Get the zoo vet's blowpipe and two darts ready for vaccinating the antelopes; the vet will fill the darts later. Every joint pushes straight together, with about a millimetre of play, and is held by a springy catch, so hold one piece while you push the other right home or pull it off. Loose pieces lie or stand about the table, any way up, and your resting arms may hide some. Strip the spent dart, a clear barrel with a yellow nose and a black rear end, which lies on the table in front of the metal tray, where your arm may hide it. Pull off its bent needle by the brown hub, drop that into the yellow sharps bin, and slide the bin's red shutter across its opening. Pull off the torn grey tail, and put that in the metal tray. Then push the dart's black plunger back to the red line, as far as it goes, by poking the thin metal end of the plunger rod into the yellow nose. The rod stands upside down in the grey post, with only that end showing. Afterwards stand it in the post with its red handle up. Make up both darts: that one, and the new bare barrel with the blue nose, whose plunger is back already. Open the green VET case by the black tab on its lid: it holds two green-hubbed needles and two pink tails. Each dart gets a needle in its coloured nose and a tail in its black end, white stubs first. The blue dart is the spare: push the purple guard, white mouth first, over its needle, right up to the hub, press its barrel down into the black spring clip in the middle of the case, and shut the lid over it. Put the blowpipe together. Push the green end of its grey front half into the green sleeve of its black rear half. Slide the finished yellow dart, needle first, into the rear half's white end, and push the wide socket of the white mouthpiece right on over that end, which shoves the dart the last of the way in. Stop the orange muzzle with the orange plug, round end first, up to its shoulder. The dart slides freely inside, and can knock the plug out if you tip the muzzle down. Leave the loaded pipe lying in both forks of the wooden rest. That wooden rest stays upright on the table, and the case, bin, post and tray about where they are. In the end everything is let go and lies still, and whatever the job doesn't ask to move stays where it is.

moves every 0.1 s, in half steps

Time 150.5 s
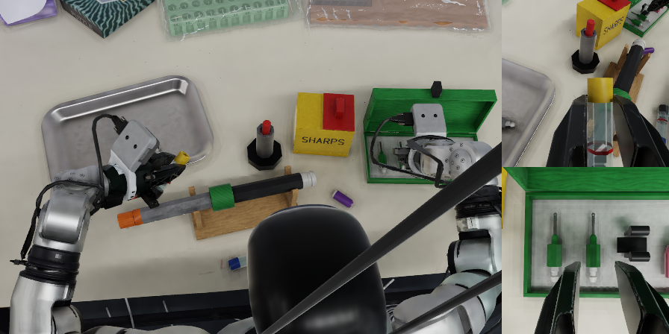C562 R569719370501584554600500498026e577682307 L471688351572547551562490422018e433674284

R498506498
hold
hold
hold
hold
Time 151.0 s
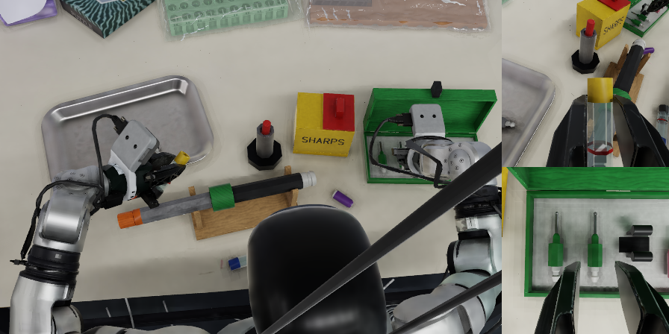C562 R569719370501584554600500498026e576683307 L471688351572547551562490422018e433674284

hold
R500510504
R501516508
R501522514500502500500
R499520516
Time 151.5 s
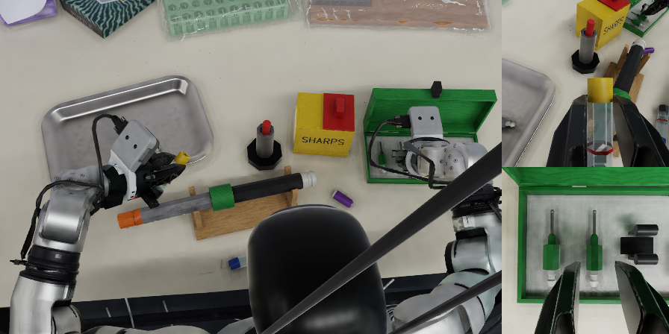C562 R569723370501585553600500498026e576683307 L471688351572547551562490422018e433674284

R499520516
R501518516
R501514516
R501512514
R501510512
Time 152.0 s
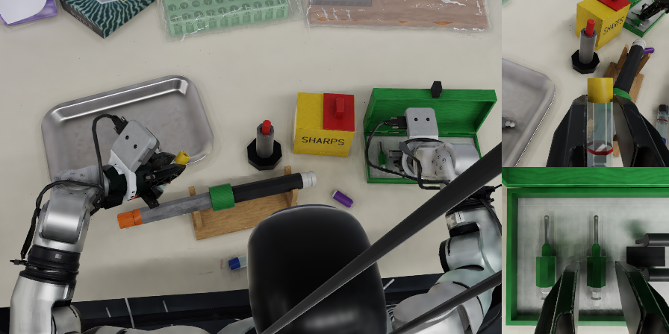C562 R569727373502585553600500497026e574683309 L471688351572547551562490422018e433674284

R501508510
R499502508
R497498506
R498498504500502500474
R498498504500502500474
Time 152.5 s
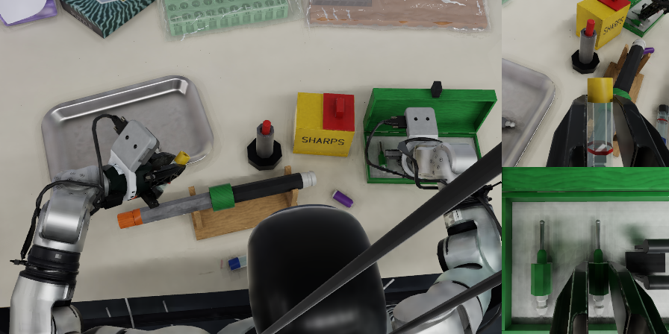C562 R569728374502585553600499496013e574683309 L471688351572547551562490422018e433674284

R496498502500500502486
R498498502500500502488
R498498500500500500488
R500498500500500500488
R500492500
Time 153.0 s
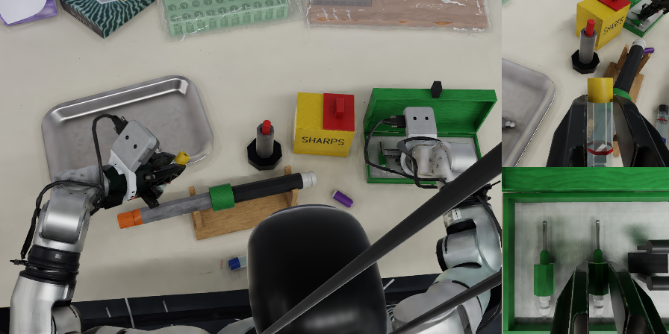C562 R569728374502585553600500497013e573682310 L471688351572547551562490422018e433674284

R500484502
R500470502
R500458502
R502444502
R500436500
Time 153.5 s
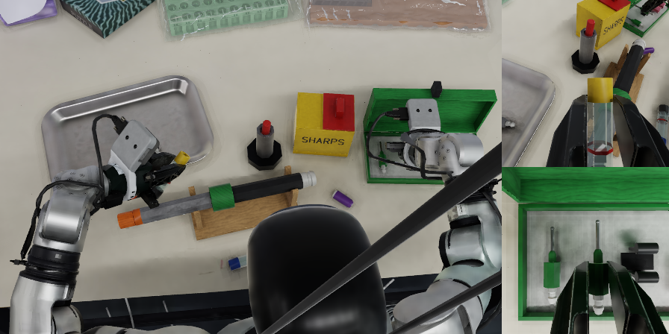C562 R569721374502585553600499497013e574681311 L471688351572547551562490422018e433674284

R500454500
R500478498
R502494500
R502494502
R502494502
R502494502
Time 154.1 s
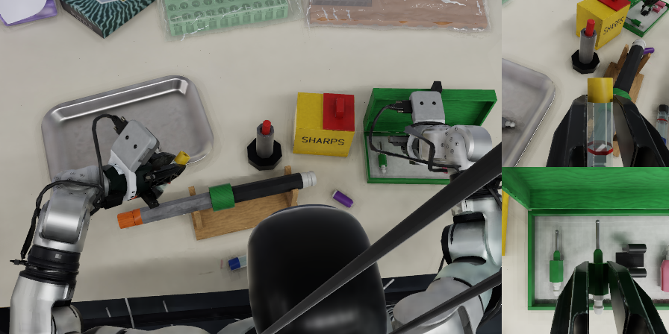C562 R569717374502585553600500497013e574679311 L471688351572547551562490422018e433674284

R500496502
hold
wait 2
R482494498505498506490 L514498505497498494490
R464486497511496513490 L527498512495498488490
R438476499518492524490 L550496520490498475490
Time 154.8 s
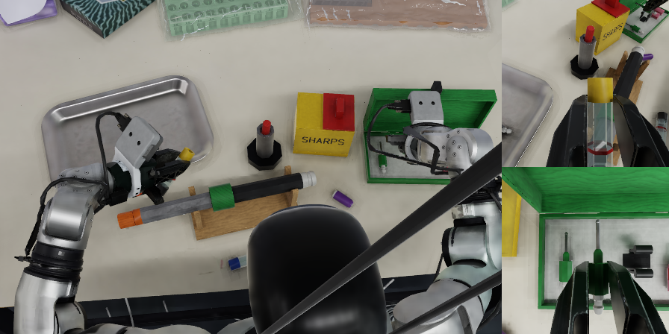C562 R566715374498582557600504498013e574680310 L474688353574544551562487423018e434676286

R422470499521490530490 L562498525485498469490
R442474499518492524490 L547498518488498477490
R448470501520492526490e505516484 L551500518486498475490
R449468504520492528490e508514483 L560498523484496471490
R456476502516492523490 L555496519486500473490
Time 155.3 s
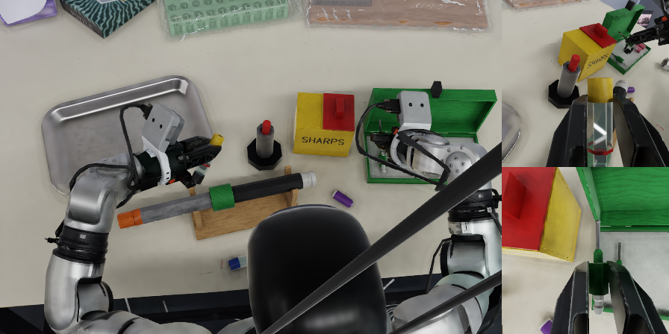C562 R554709374480572567597522505013e574685307 L486687358580532550559468426018e440681294

R459466510516492525490 L552496521486498473490
R458454516520492528490 L560494525486498471490
R467462515516494523490 L559494519488500473490
R466452519516494521490 L547494516490500479490
R466442525516494519490 L547494516490500479490
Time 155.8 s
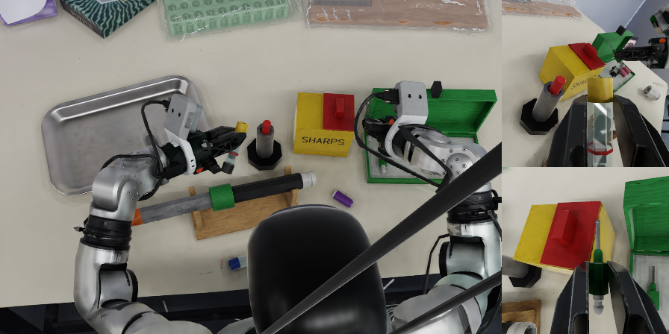C562 R547700378467559574592536514013e574685307 L496686364584521550554451431018e447686300

R461432531518492522490 L557490519490500475490
R459436531516492521490 L553492519492500475490
R457438530516494519490 L551490518492500475490
R455440530517494517490 L551488518494500477490
R470464520509496511490 L537488509495502486490
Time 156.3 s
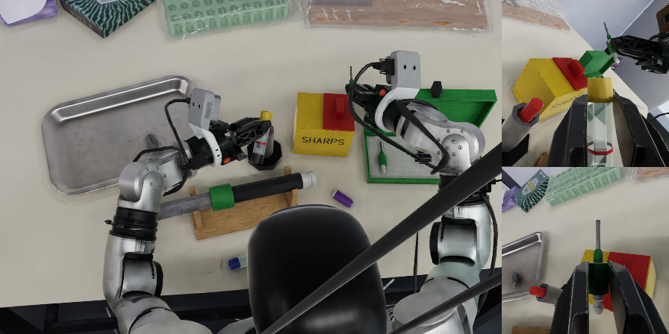C562 R538684384455542579585546524013e570682313 L506686368585511551546438437018e455689304

R464470517509496511490 L539488509495502484490
R452468516511496513490 L545488512496502480490
R444462519515494515490 L553486515494502477490
R459470514511496511490 L541488512497500484490
R463484509509498509490 L539488509497502486490
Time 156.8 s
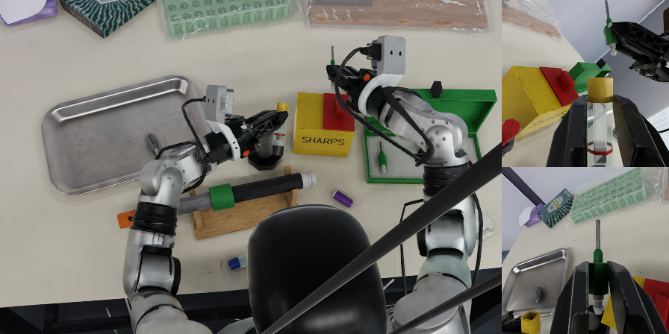C562 R530677388449532580580551531013e566681316 L512686372585503553540430441018e460691306

R462492503507498509490 L538486507497502486490
R460494501507496509490 L538488505497504486490
R468496499507498507490 L534486503499504488490
R474500498506498505490 L530486503501504490490
R476500498506498505490 L530484499501504490490
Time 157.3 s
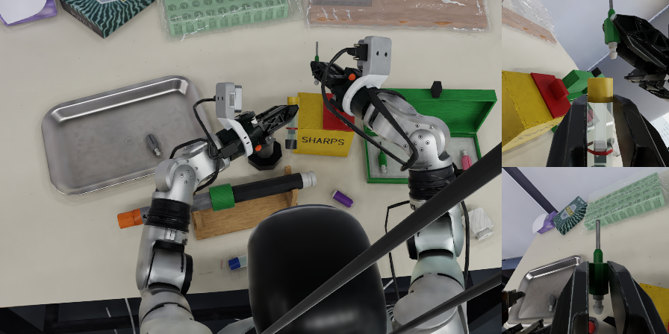C562 R523675388446524581576555535013e562683316 L517685375584498555534424445018e465691308

R478500498 L528486498501504492490
R478502498504498504490 L530486499501504492490
R478502498 L528486500501504492490
R482500498504498502490 L524484498503504494490
R488502499 L519484494504506496490
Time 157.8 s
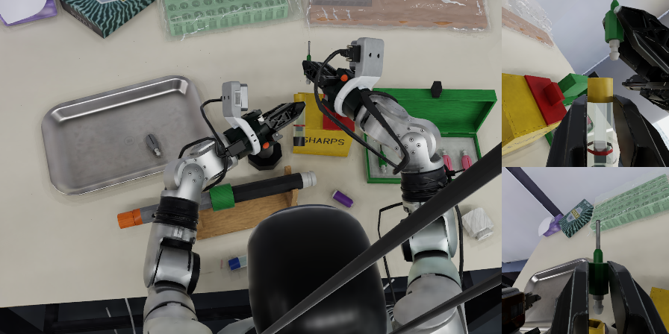C562 R520674388445521581574556536013e561684316 L519685376583495555531422446018e467691309

R492502499 L517484491504506496490
R492504497 L517484491504506498490
R492504497 L517484491504506498490
R492504497 L517484491504506498490
R496504500 L515490491504506498490
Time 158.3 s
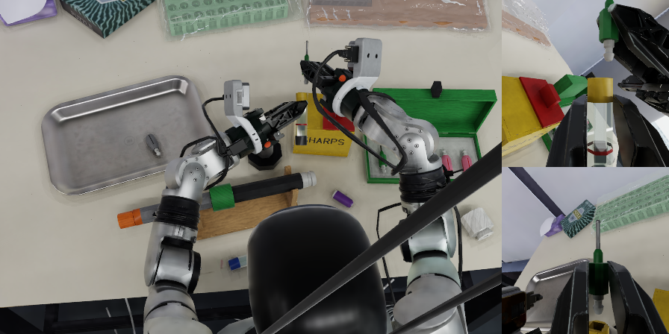C562 R519674388445520581574556537013e560685316 L520684376584494554530422445018e468691309

L510494495
L506496497
hold
hold
hold
R500504496
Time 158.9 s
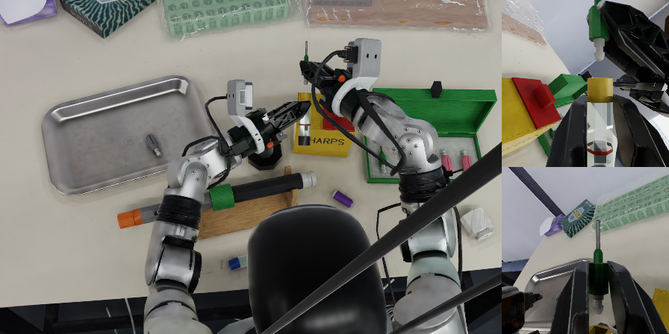C562 R519675388445520581574556537013e560685316 L521683375585493553529422444018e468691309

R501506492
R499506488
R497504486
R497502486
R497500488
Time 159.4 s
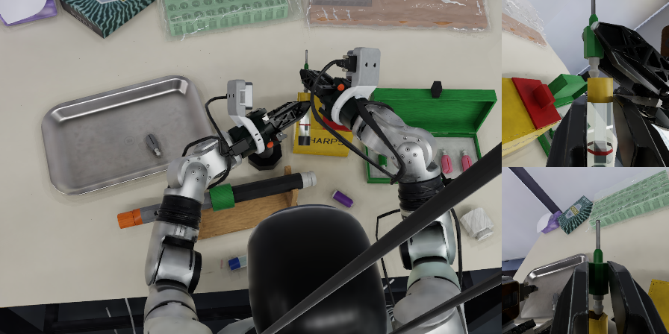C562 R519677386445521581575555536013e561687314 L521683375585493553529422444018e468691309

R499500488
R497504488
R497508486
R495510484
R497508488
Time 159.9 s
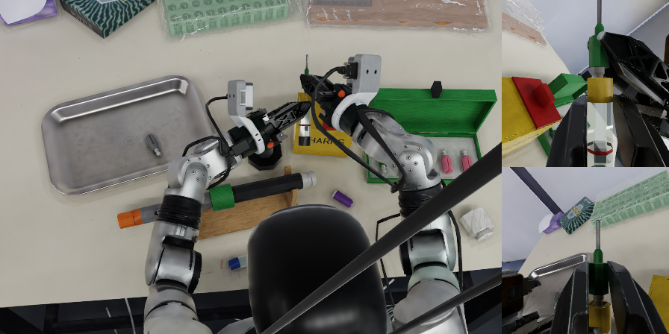C562 R519678383445519582575555537013e561689312 L521684375585493553529422444018e468691309

R497508488
R497510486
R497508486
R497506490
R499504494
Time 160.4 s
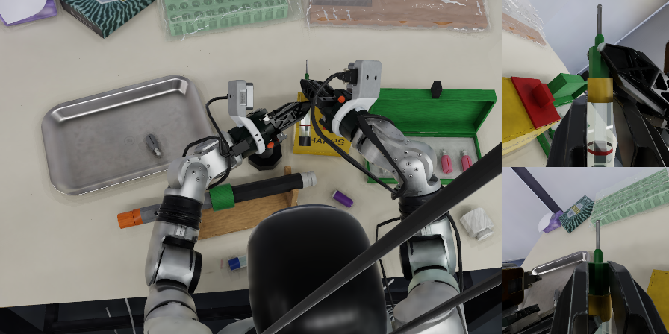C562 R519679382446519582575555537013e561691311 L522683375585493553529422444018e468691309

R497506494
R496506496
R498502500
R498500502
hold
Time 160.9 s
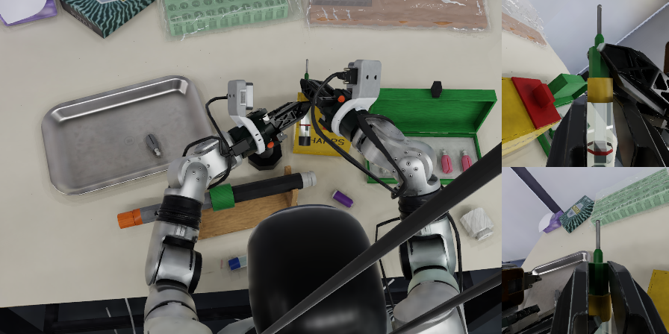C562 R519679382445519582575555537013e561690311 L521683375585493553529422444018e468691309

hold
hold
hold
R498500500498500500514
R498500500498500500514
R500500500500500500511
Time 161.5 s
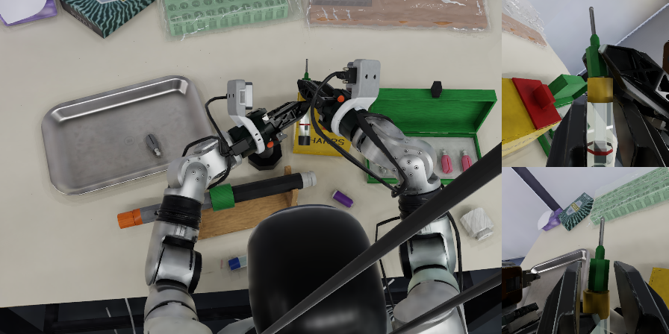C562 R519679382445521581575555536024e561690312 L521683375584493553529422444018e468691309

hold
hold
hold
hold
R507496491
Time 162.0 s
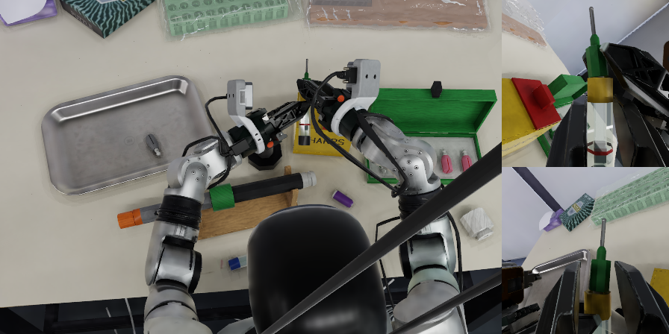C562 R519679382445520581575556537025e562690311 L521683375584493553529422444018e468691309

R516494481
R525492464
R530490452
R545502450497502494500
R558514455491506485500
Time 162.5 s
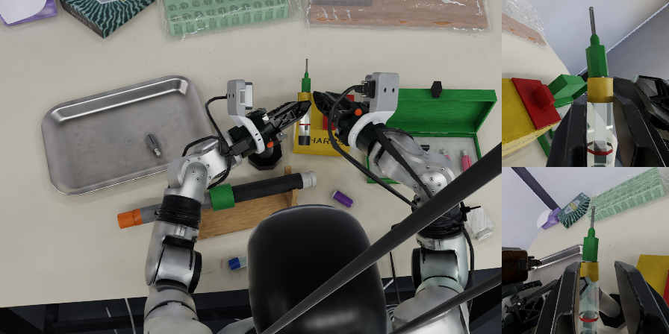C562 R526679374448523582577554534025e566692307 L521683375584493553529422444018e468691309

R551518468489506485500
R551522470489506485505
R559532471487506485505
R571538468486510481500
R550524478489506487500
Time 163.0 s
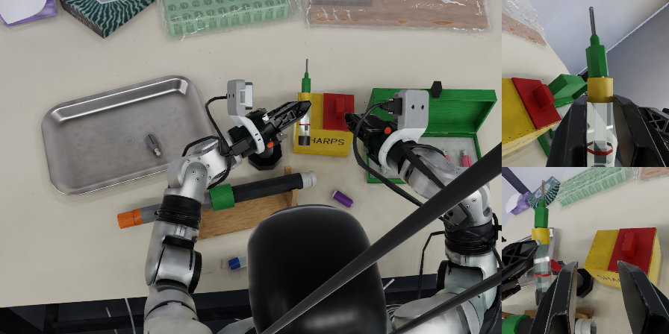C562 R539684368456536582585546525030e574691301 L521683375585493553529422444018e468691309

R548524480489506487500
R558534481487508485500e516500477
R574544476486510481500e521500470
R554532483489508487500
R557534487489508485500
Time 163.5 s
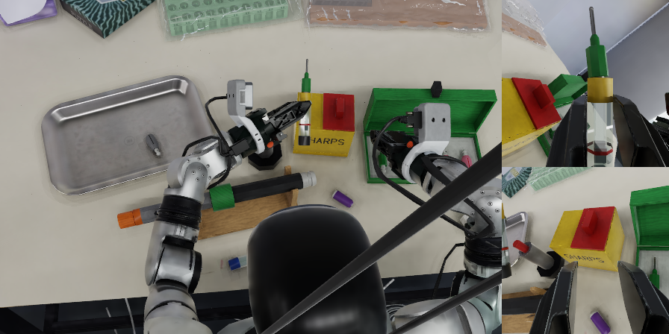C562 R550690364464546581590538519030e578691296 L521683375585493553529422444018e468691309

R565540488487510483500
R582552485484512479500
R559538489489510485500
R561538493489510485506
R567544494487512483506
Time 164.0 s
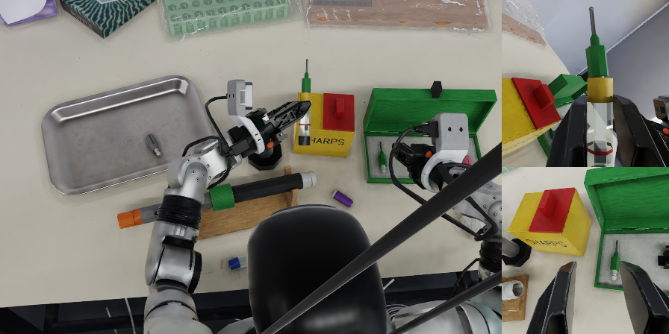C562 R560697362472554579595530512032e581690292 L521683375585493553529422444018e468691309

R581556491484514479500
R561542493489510483500e520482478
R559544495489510483500e520482482
R562548499488512481500
R572556500486514479500
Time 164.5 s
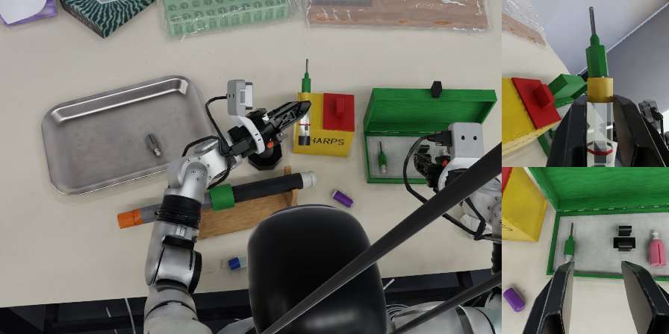C562 R573707361486565575598517503035e585687288 L521683375585493553529422444018e468691309

R560544499487512483500
R552540499489510485500
R546536500489510485500
R546532502491510485500
R540528501493508487500
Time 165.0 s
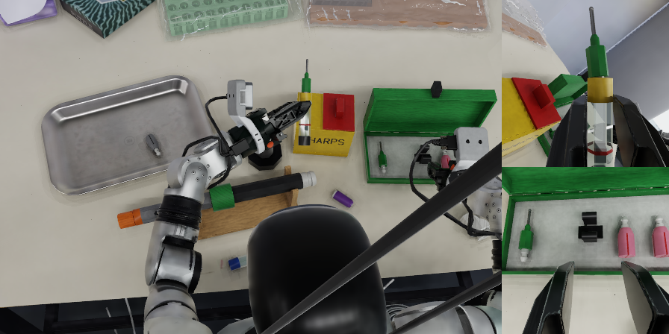C562 R581715362496571571600508498035e585685289 L521683375585493553529422444018e468691309

R536524499495506490500
R530518499495506490500
R528514500497506492500
R526512500497506492500
R528512498497506492500
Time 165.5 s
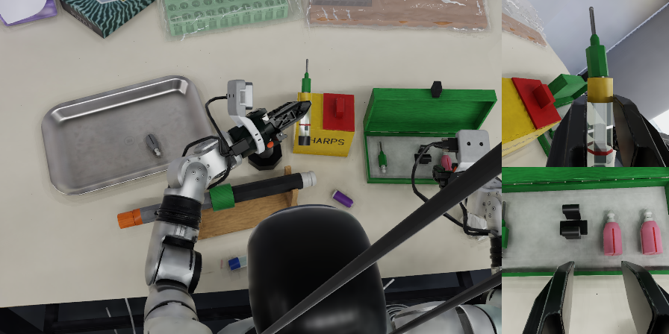C562 R585719362501573569600504495035e585685290 L521683375585493553529422444018e468691309

R528512498497506492500
R524508498497504494500
R520504498499504494500
R516500497
R514500497
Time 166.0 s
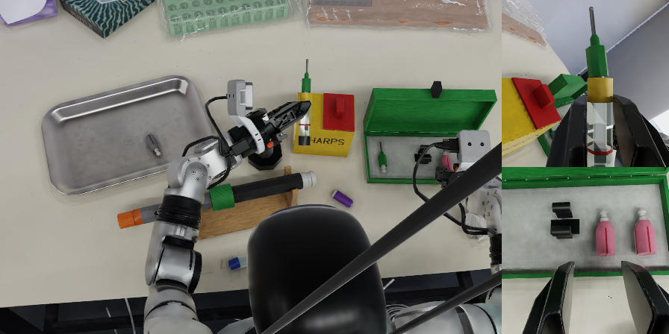C562 R586720363502573568600502495035e585685290 L521683375585493553529422444018e468691309

R512500497
R512500497
R510500497
R508500497
R506500497
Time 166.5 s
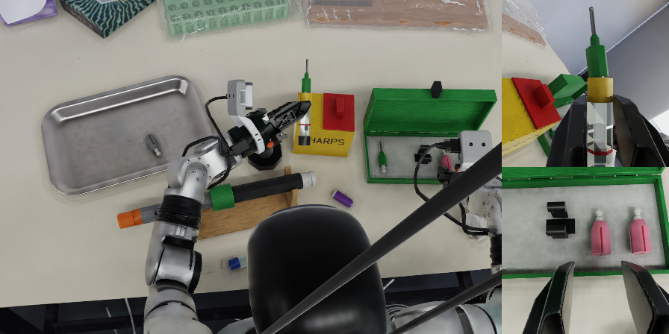C562 R587720362504573568600500494035e585685290 L521683375585493553529422444018e468691309

R504500498
hold
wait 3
R501506506
R503514514500498500500
R504520520500496500500
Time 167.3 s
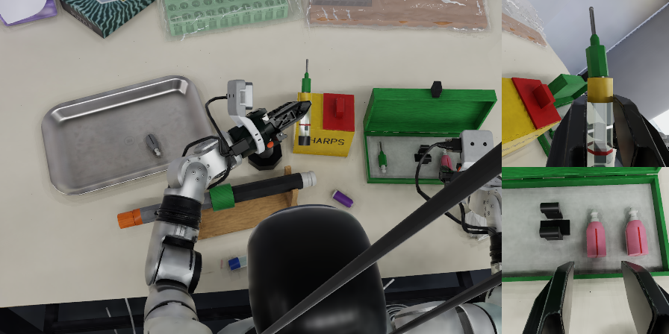C562 R588721363505573568600500493035e585685291 L521683375585493553529422444018e468691309

R504522520500494500500
R504522518
R502520518
R501518516
R495520514
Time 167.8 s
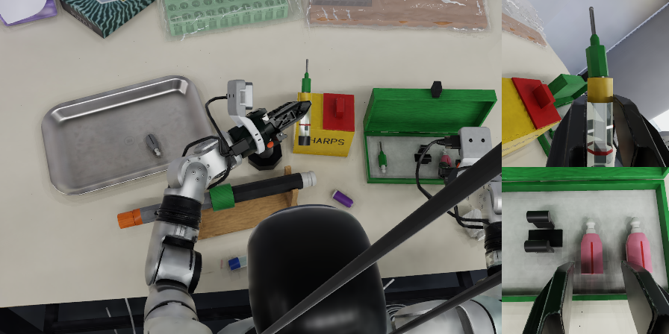C562 R590725367504573568600499495035e584684294 L521683375585493553529422444018e468691309

R495516510
R495512510
R493508507500498502465
R492506505500498502465
R492504503500498502479
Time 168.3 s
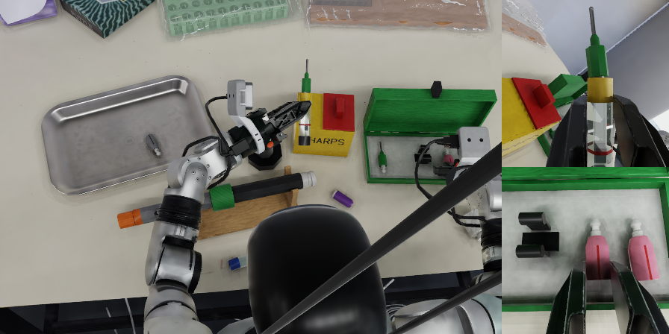C562 R590727368504574568600499495016e583685296 L521683375585493553529422444018e468691309

R492502503500498502484
R492504503500498502484
R492504501500498500484
R494496501
R494488499
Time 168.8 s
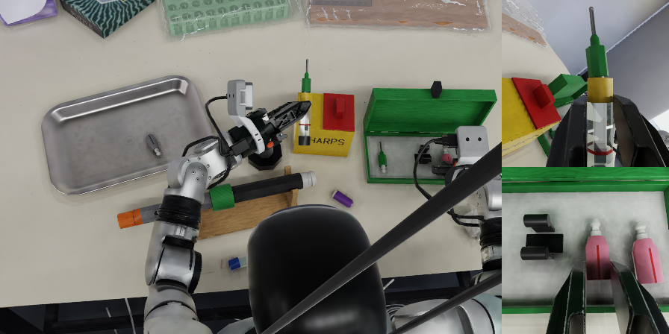C562 R589727369503573568600500496016e583685296 L521683375585493553529422444018e468691309

R496474498
R498458500
R500442502
R498436502
R498452502
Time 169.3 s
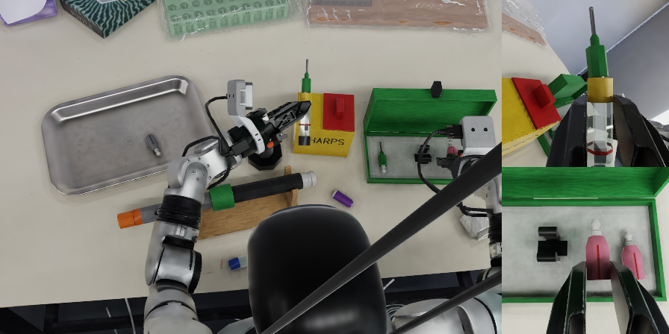C562 R589718368504574567600498496016e584682296 L521683375585493553529422444018e468691309

R498474502
R498490502
R500490504
R502490504
R500492504
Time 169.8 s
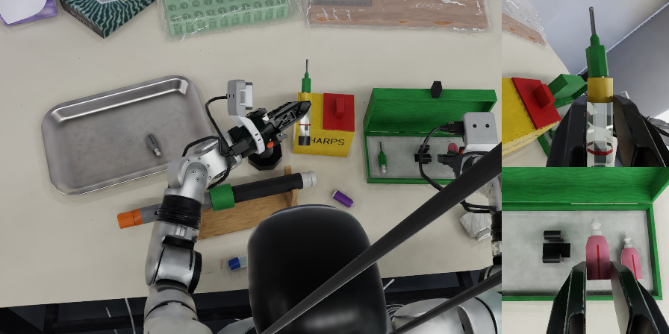C562 R589717369503574567600499496016e585681297 L521683375585493553529422444018e468691309

R500494502
R500496502
hold
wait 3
R485496493503498506490 L508502501498496504490
R469492485507496515490 L516504501497494508490
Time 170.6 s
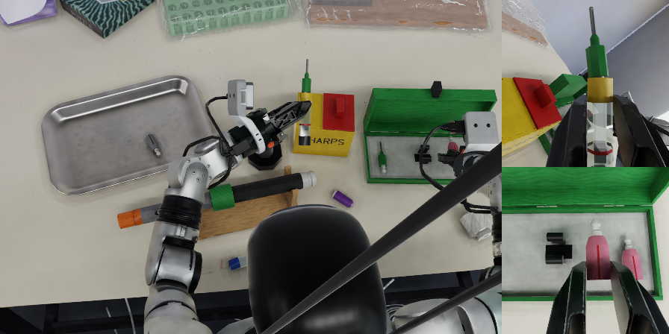C562 R588716368502573568600501496016e585681296 L522684375584495554531423445018e468691309

R444486473514494523490 L528506502495490514490
R427484468516490529490 L536506503493490515490
R436482474516492523490 L532506503495492514490
R438476475516492523490 L530506503495490514490
R433482466516492525490 L534504503495490516490
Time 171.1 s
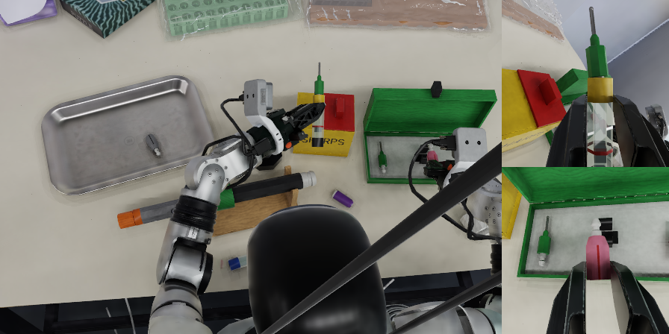C562 R576713362487565575598518502016e585687287 L528686376580507560543424451018e472691309

R437484466514492523490 L532500503497490514490
R437480466516492525490 L532502503495490516490
R433478464518492528490 L534504503495488516490
R441484467514494523490 L532502503497492514490
R436480470516492525490 L534504503497490516490
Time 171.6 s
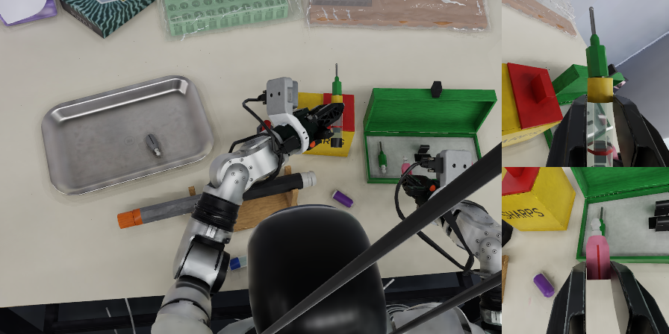C562 R563710354472553580593534510016e581694278 L535687376574517565554427458018e478690310

R434480470516492527490 L534508505494488518490
R444486473512492523490 L532508503495490514490
R451482482514494521490 L524508506495490514490
R455484486512494521490 L526508504495490514490
R457488486510494523490 L528506502497492514490
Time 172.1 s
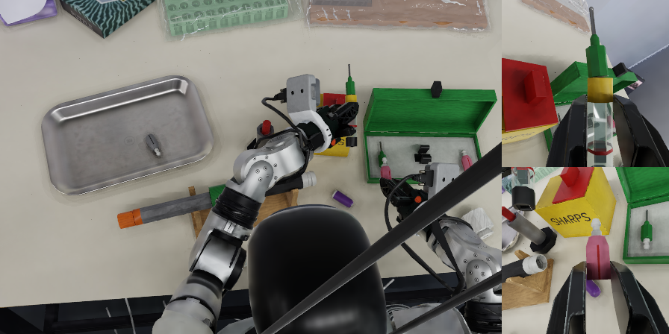C562 R552705351461538584586548518016e576699272 L541688377568527568563431465018e484688311

R467494489507494515490 L520506502497492512490
R472496494505496512490 L516506503497494512490
R474498496505496512490 L518504502497494510490
R476498498505496512490 L516504501499494510490
R478496500505496512490 L516504499499496508490
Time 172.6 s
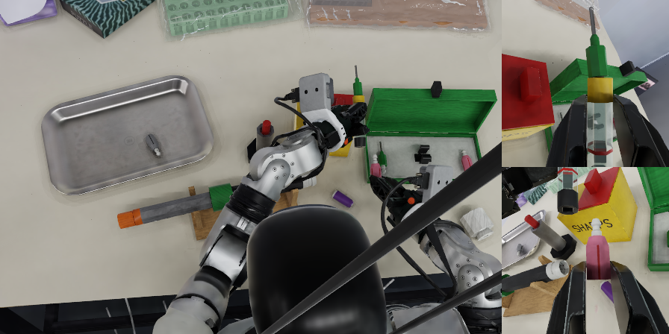C562 R548702351456529585580555523016e574700271 L544689377563533570569434470018e488686312

R480498500503496510490 L516504501499496508490
R480498500503496512490 L516502501499496508490
R482500498501496510490 L514502501499496508490
R486504497499496508490 L510502501501498506490
R488506495 L506500499
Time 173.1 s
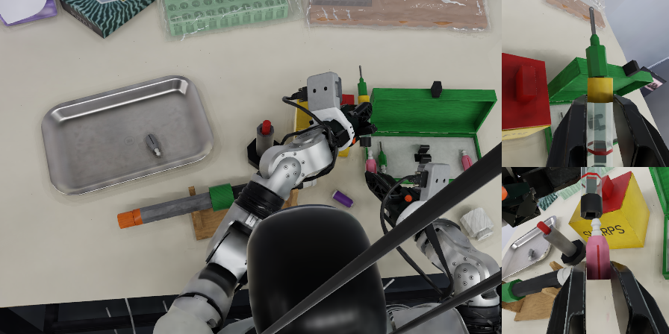C562 R546701352453524585577558526016e572701272 L546690378560536571572436472018e490684312

R490508495 L504500498
R490508495 L506498499
R492508495 L506498499
R492508495 L504498498
R494506495 L504498498
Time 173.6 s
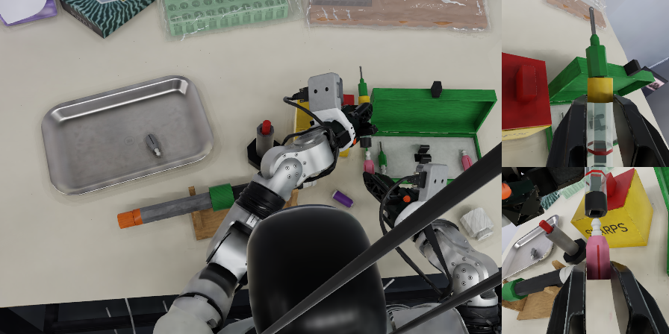C562 R545701351452524584576559527016e572701272 L546690378559537572573437472018e490684312

R496506496 L504496498
R498504498
hold
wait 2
R500498504
R499496508
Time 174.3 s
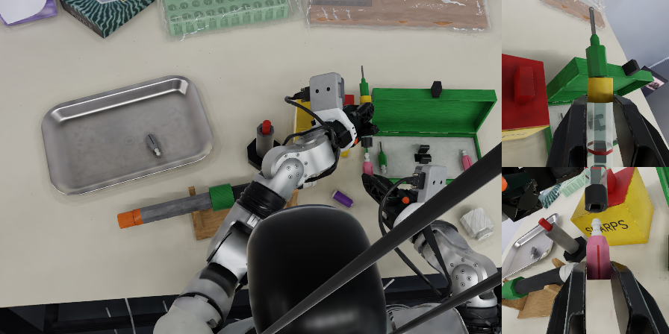C562 R545701351452524584576559527016e572701272 L546690377560536572573438471018e491684312

R501496512
R501498512500502500490
R501498512
R501498512
R501496514
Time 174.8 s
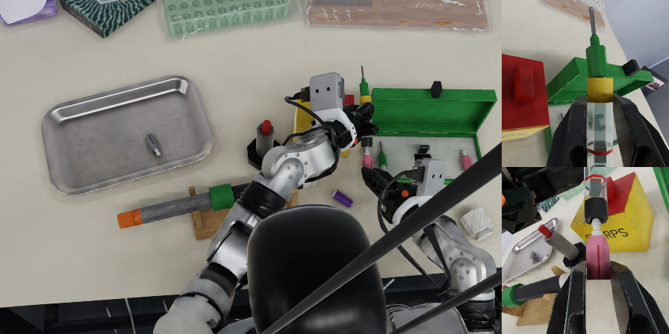C562 R545700354452523585576559526016e572702274 L546690377560536572573438471018e491684312

R501496512
R499494514
R501494514
R501496510
R501496510
